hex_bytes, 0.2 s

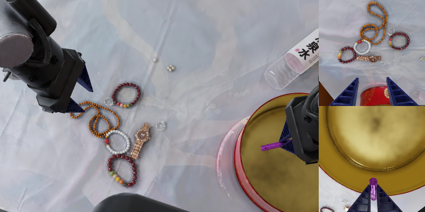R 250 948 223, -12 99 1, 18 4 -98, 10. L -151 925 307, 29 95 -9, 32 0 95, 44. Camera 1092, 0 95 30, 100 0 0

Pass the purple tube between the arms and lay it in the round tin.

97486B9047C385B706FFF97C7F67898028097FE933
